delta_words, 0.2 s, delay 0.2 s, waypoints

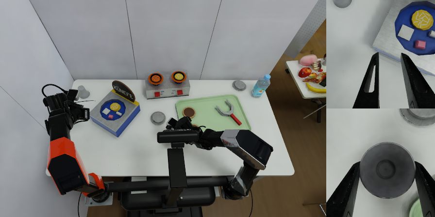R 51 887 403, -57 71 41, 58 0 81, 61. L -351 760 466, 8 71 70, 99 -1 -11, 26. Camera 955, 1 85 53, 100 -1 0

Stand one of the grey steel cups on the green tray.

R right 1 up 16 near 1 tipaway 0 close 16 L away 1 tipright 1 open 1
